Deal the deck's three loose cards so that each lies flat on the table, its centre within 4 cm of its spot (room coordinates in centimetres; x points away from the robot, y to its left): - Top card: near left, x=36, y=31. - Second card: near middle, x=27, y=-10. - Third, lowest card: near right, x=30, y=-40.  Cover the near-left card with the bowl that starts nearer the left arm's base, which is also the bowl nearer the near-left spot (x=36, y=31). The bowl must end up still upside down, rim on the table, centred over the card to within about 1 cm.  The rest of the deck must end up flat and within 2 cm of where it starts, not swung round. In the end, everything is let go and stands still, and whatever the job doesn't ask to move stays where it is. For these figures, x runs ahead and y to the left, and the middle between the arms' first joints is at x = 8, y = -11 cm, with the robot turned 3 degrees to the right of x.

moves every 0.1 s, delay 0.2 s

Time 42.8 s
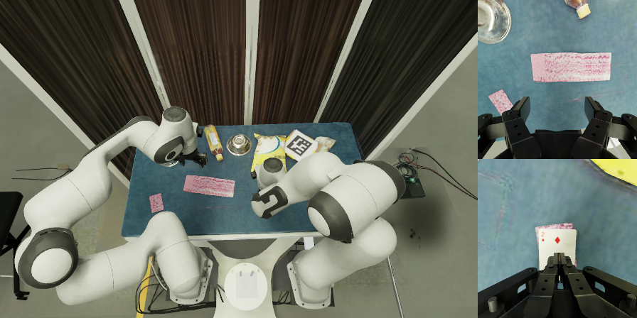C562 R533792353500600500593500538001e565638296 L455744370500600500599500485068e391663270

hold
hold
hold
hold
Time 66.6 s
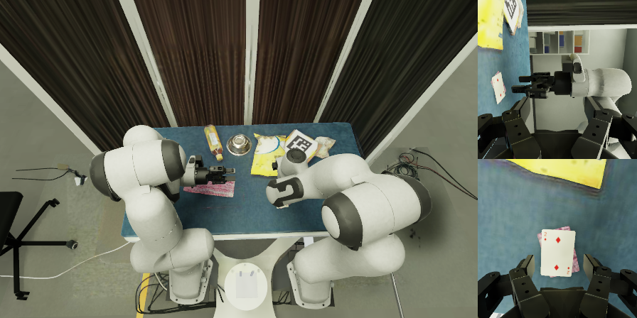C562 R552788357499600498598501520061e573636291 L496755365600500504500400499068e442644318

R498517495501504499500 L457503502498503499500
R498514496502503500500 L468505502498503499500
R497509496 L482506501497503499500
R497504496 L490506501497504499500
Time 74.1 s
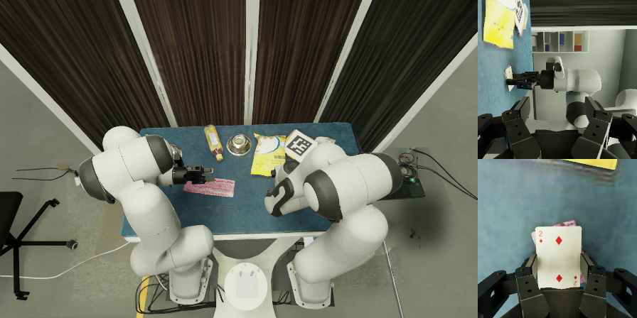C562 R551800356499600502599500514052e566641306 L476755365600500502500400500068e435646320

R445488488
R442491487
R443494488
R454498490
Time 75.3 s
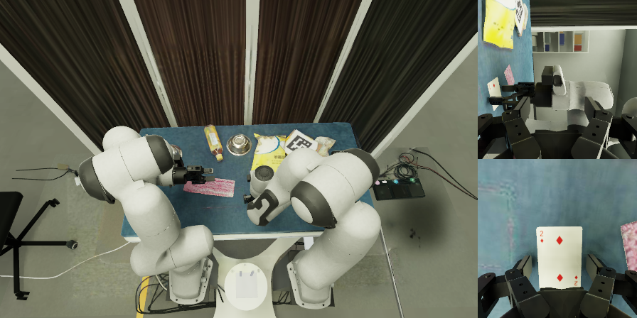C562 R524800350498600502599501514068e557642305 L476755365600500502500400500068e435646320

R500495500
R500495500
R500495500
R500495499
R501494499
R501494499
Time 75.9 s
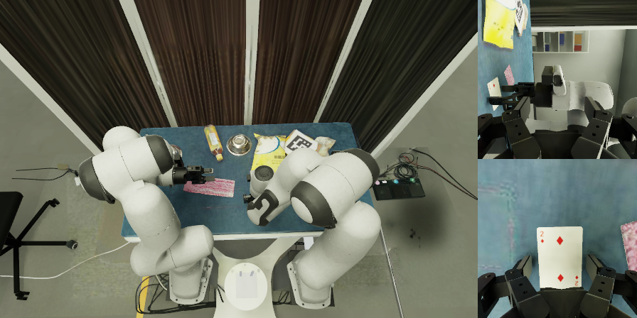C562 R524800350498600502599501514068e557642305 L476755365600500502500400500068e435646320

R501489499
R501484499
R501479499
R501476499
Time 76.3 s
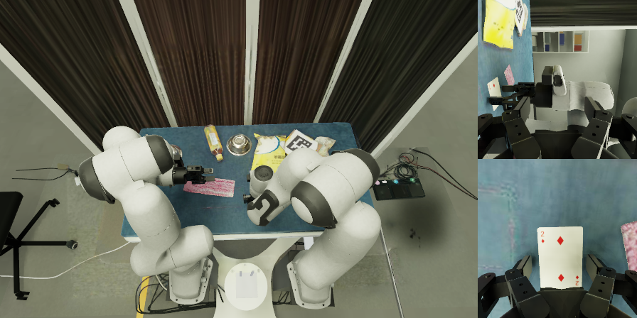C562 R524800350499600502599501513068e558642305 L476755365600500502500400500068e435646320

R501480498
R502485497
R502490495
R503494494
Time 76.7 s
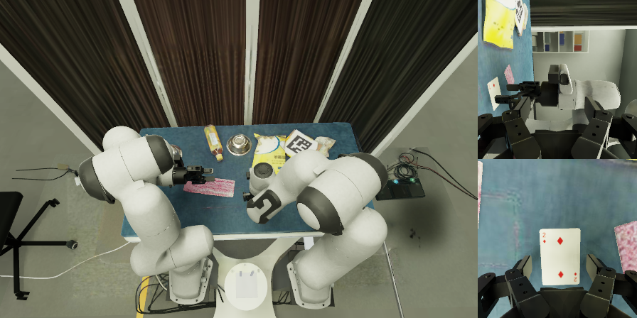C562 R524796351499600502599501513068e560640301 L476755365600500502500400500068e435646320

R503495493
R503496493
R503496493
R503496493
R503496493
R503496493
R502495494
R501495495
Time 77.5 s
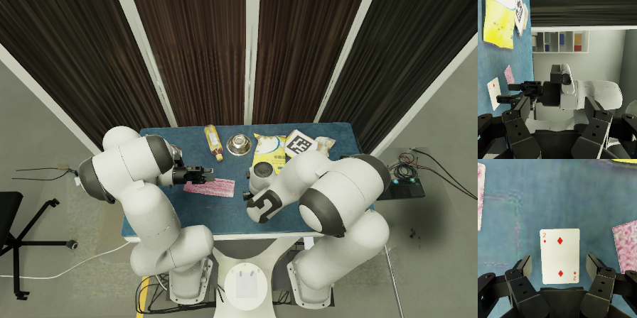C562 R524795351499600502599500513068e561639300 L476755365600500502500400500068e435646320

R500496497
R500498498
hold
hold
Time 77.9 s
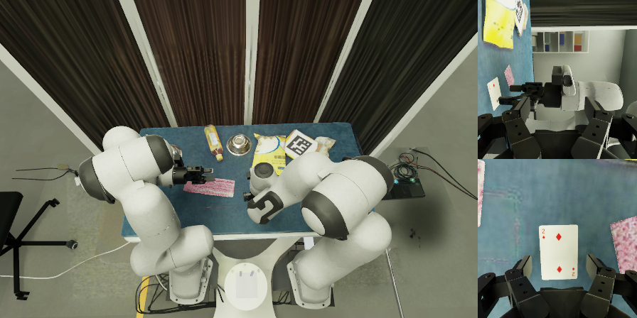C562 R524794350499600502599500514068e562639298 L476755365600500502500400500068e435646320

hold
R502501498498499500460
R505503497497499500460
R507506497498499500460
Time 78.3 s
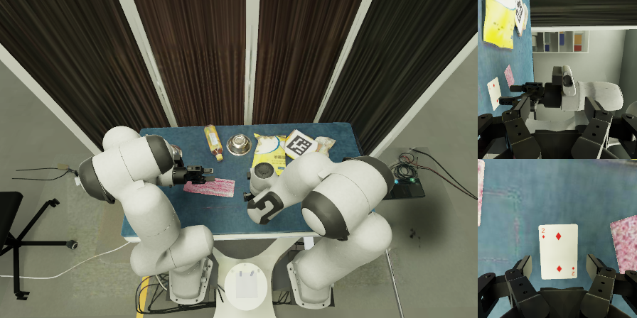C562 R524794350499600502599500513066e562639298 L476755365600500502500400500068e435646320

R507509498499499500464
R506511499499499500473
R505513501500499500483
R503514503500499500493
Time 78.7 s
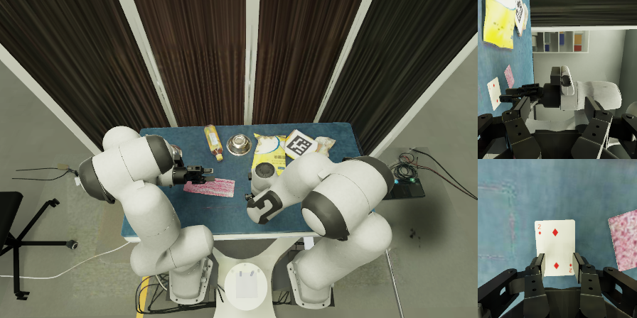C562 R526795349500600500599500513030e562639298 L476755365600500502500400500068e435646320

R502515505
R501516506
R501515507
R498514506
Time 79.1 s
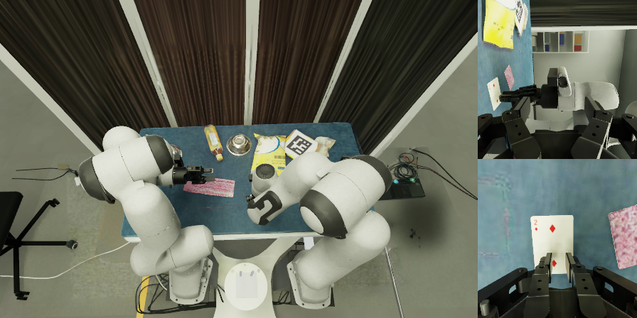C562 R527796347501600499599500513018e561639299 L476755365600500502500400500068e435646320

R496512505
R491510501
R487509496502500501500
R481508491
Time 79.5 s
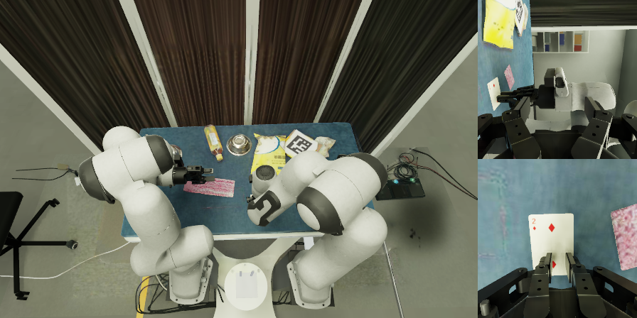C562 R527798347501600498599499513018e560640301 L476755365600500502500400500068e435646320

R477507486502503501500
R475507482502503501500
R475507480502503501500
R475506479502503501500
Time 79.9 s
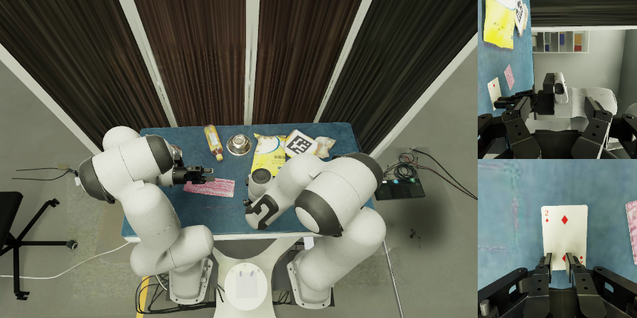C562 R522799343501600499599500512018e558640300 L476755365600500502500400500068e435646320

R475506479501503501500
R475506479501503501500
R474505479501504501500
R474505478501504501500
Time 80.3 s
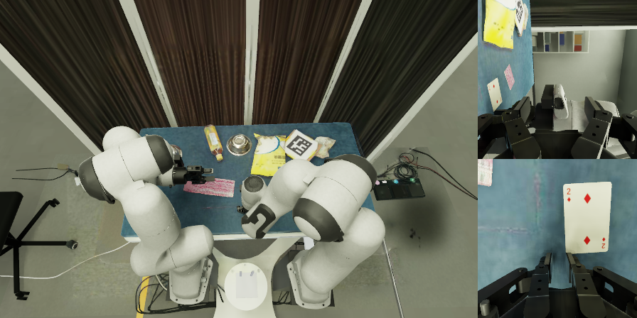C562 R516799335501600499599499510018e555640298 L476755365600500502500400500068e435646320

R473505478501504501500
R473505478501503501500
R473505479501503501500
R474505482501503501500
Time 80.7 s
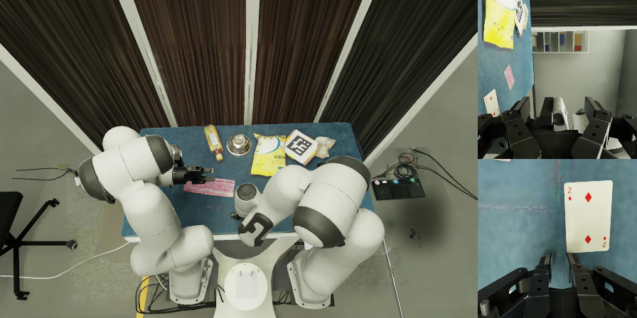C562 R509799328501600499600499507018e553640296 L476755365600500502500400500068e435646320

R475505484501503501500
R477505488501503501500
R479504490
R483505494
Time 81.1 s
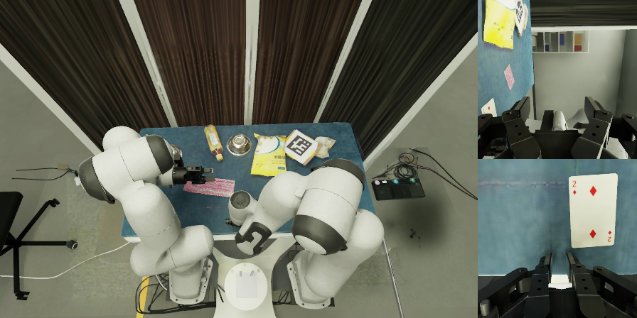C562 R504799321501600499600500504018e552640293 L476755365600500502500400500068e435646320

R485505496
R488506499
R490506501
R492506502
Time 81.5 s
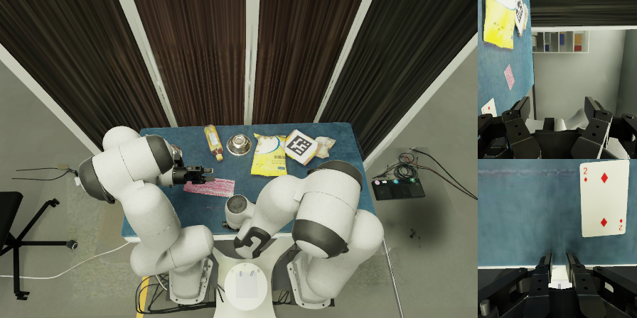C562 R501798318500600499600500503018e551640292 L476755365600500502500400500068e435646320

R492506502
R493506502
R493506502
R493506502
R493506502
R493506502
R493506502
R495505502
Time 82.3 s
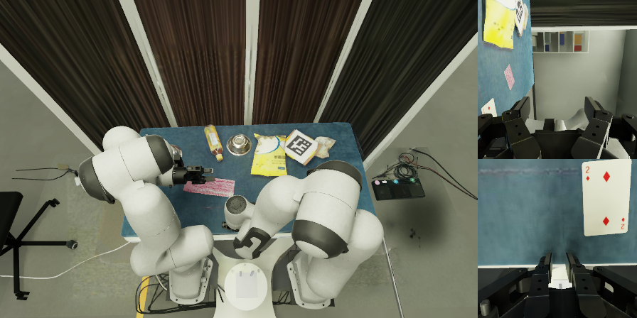C562 R500798318500600499600500503018e551640292 L476755365600500502500400500068e435646320

R496504502
R498503501
R499503501
R499502501
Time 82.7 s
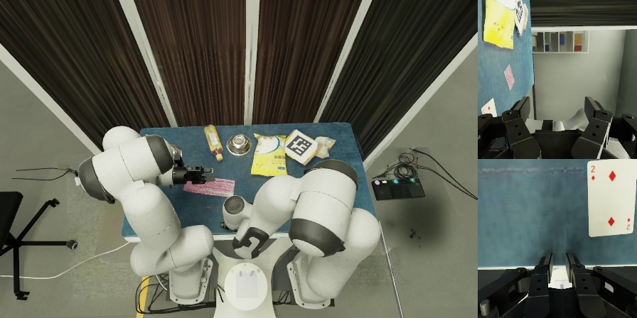C562 R499799318500600499600500503018e549641293 L476755365600500502500400500068e435646320

R499502501
R499502501
R499502501
R499502501
R499502501
R499502501
R499502501
R499502501
R499503501
R499504500
R499504498
R499504496
R499504494
R499504493
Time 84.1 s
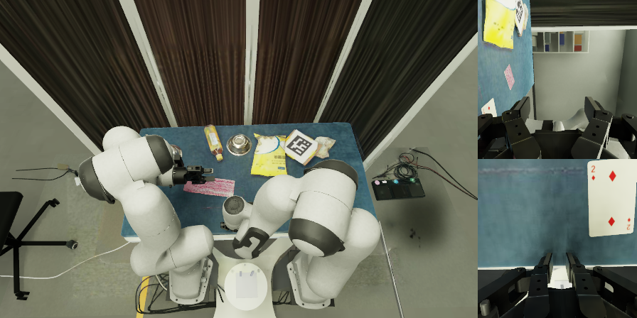C562 R499799318500600500600500503018e549641293 L476755365600500502500400500068e435646320

R499504492
R499503491
R499503491
R499503491
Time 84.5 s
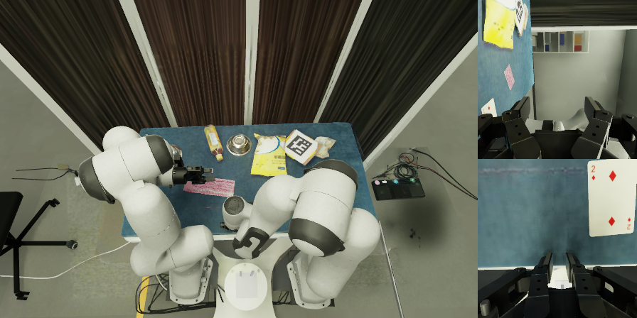C562 R499799318500600500600500502018e549641293 L476755365600500502500400500068e435646320

R499503491
R499503491
R499503491
R499503491
R499503491
R499503491
R499503491
R499503491
R499503491
R499503491
R499503491
R499503490
R499502489
R499501488
R499501488
R500501488
R501501489
R502501490
R502501490
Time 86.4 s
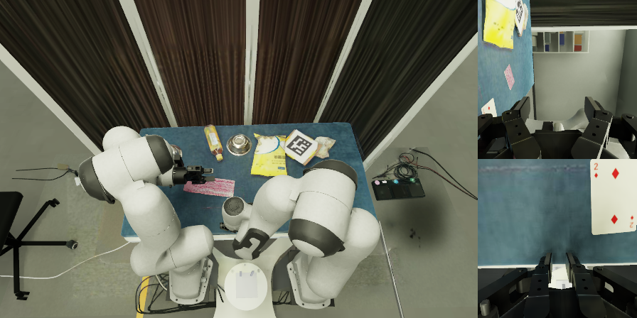C562 R498799317500600500600500502018e549641293 L476755365600500502500400500068e435646320

R502501490
R503501490
R503501490
R503501490
R503501490
R503501491
R503501491
R504501492
R504501493
R505501493
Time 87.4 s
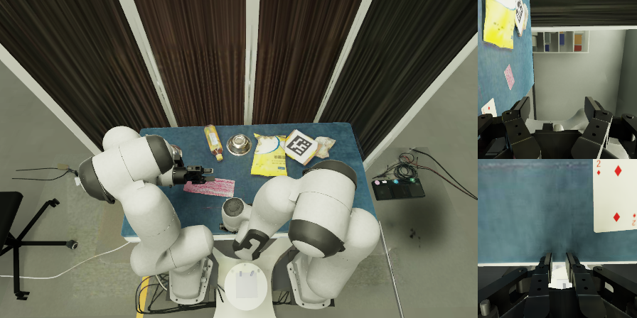C562 R498799316499600500600501503018e549641293 L476755365600500502500400500068e435646320

R505501493
R505501493
R505501493
R505501493
R505501493
R505501494
R505501493
R503501492
R502501491
R502501489
R502501487
R503501485
R504501486
R505501489
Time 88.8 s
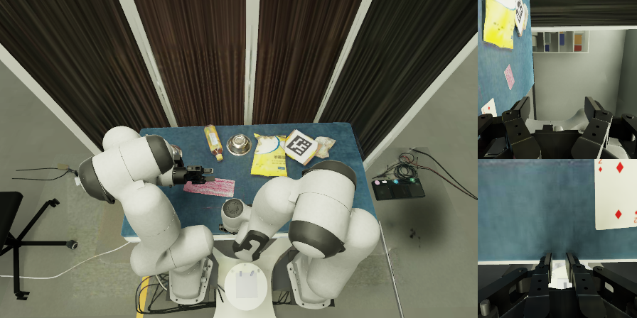C562 R497799315499600500600501503018e549641292 L476755365600500502500400500068e435646320

R500500500500500500500
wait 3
R500497500
R500494500500500499500
R502490501500500499540
R503485503500500499540
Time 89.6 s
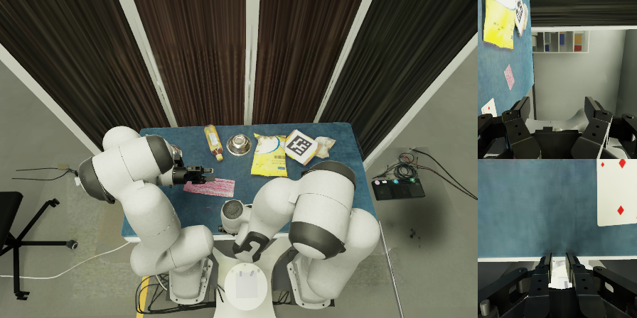C562 R497799314499600500600501503018e549641292 L476755365600500502500400500068e435646320

R514486514500500499540
R526486527500501499540
R537490538500501499540
R546493545500500499536
